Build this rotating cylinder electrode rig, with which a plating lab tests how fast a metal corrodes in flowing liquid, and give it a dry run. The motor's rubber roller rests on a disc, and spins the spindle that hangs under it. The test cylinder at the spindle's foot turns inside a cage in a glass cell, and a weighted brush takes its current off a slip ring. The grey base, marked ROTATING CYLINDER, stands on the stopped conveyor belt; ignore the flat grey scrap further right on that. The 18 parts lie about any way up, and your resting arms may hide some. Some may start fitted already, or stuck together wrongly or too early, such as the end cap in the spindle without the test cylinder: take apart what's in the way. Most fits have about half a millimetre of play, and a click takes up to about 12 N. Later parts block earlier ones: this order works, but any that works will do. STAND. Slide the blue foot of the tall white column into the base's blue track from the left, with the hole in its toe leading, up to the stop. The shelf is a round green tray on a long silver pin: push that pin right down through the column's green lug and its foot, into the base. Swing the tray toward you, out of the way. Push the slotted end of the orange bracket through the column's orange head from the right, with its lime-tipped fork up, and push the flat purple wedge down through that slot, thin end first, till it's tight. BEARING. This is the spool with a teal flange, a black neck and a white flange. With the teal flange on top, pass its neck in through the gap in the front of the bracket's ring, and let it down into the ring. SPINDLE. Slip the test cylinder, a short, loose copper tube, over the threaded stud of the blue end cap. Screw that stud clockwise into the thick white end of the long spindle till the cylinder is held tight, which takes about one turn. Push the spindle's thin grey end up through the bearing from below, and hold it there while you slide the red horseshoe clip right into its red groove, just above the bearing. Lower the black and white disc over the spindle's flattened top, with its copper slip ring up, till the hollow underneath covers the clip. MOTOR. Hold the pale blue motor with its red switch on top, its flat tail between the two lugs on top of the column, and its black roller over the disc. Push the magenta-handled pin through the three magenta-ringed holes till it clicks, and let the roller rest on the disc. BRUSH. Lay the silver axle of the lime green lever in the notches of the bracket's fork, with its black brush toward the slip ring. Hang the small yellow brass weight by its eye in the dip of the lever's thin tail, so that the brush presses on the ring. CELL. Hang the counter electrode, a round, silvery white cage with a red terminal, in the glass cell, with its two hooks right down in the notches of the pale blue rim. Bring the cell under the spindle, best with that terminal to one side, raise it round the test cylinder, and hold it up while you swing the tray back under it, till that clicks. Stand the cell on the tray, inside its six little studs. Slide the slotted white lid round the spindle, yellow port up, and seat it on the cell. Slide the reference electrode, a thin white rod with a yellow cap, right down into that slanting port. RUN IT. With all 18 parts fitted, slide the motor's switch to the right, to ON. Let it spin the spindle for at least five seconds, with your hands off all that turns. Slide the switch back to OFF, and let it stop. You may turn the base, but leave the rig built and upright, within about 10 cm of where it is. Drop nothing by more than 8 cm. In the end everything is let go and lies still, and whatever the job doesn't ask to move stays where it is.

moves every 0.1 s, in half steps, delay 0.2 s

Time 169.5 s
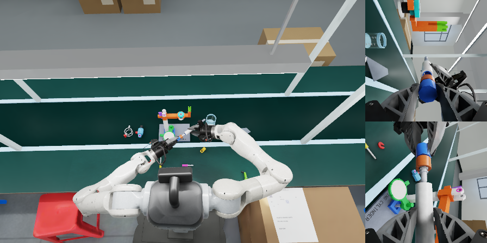C560 R506781398417546531469415544022e604741313 L490781383581496558497400498022e382763293

R497500494
R495500493
R496502495
R495502497
R495500497
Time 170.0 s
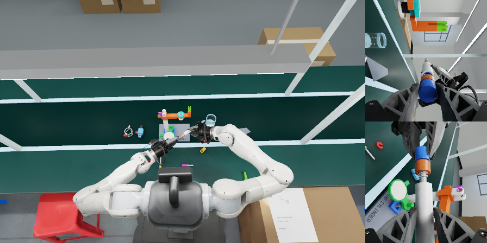C560 R504781396418547532469416545022e605741313 L490781383581496558497400498022e382763293

R494500494
R494500494
R493500496
R493500496
R494500494
